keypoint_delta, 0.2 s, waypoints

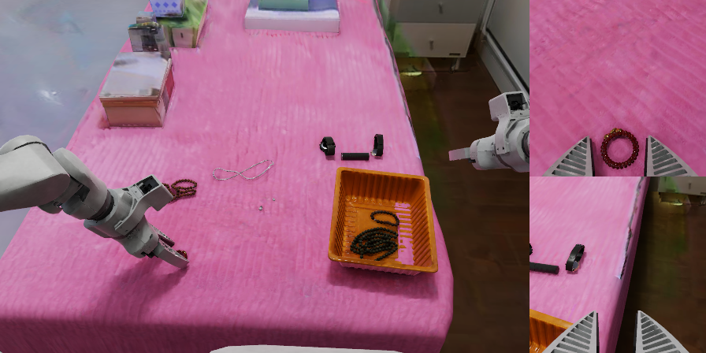R 416 652 749, -9 71 70, 99 -1 13, 36. L -200 778 590, 35 90 26, 60 0 -80, 52. Camera 805, -1 69 73, 100 2 0

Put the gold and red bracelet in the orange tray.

R500500501496501498505501500 L501504500498500505502500497
